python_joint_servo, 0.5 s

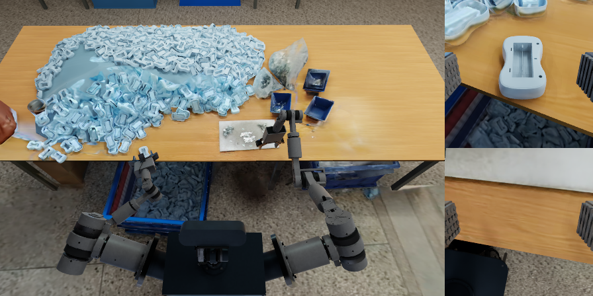R joints -44 91 109 -68 8 106 -7, 607 -262 51, 10 7 -99, 19 -98 -5, 81. L joints 68 91 -58 -95 31 82 -73, 551 411 58, 78 32 -54, 38 -93 -1, 81. Camera -155 -27 1306, 52 1 -86, 1 -100 0
right.servo_j([-0.764, 1.594, 1.903, -1.180, 0.147, 1.848, -0.115])
right.gripper.move(0.081)
left.servo_j([1.190, 1.591, -1.010, -1.661, 0.546, 1.437, -1.282])
left.gripper.move(0.081)

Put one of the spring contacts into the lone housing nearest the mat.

right.servo_j([-0.631, 1.682, 1.831, -0.898, 0.079, 1.614, -0.144])
